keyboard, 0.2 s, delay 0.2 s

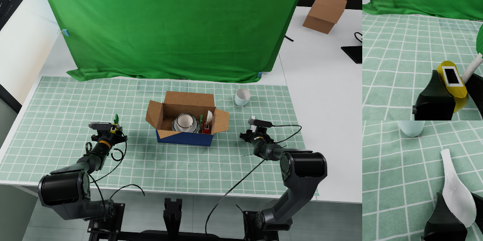R 364 918 492, 14 71 69, 98 1 -20, 37. L -264 857 471, 9 52 85, 100 -8 -5, 42. Camera 938, 2 85 52, 100 -3 0

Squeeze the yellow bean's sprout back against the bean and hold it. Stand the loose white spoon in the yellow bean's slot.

R> x6 L> d41 r3 s29 i2 e8 x7
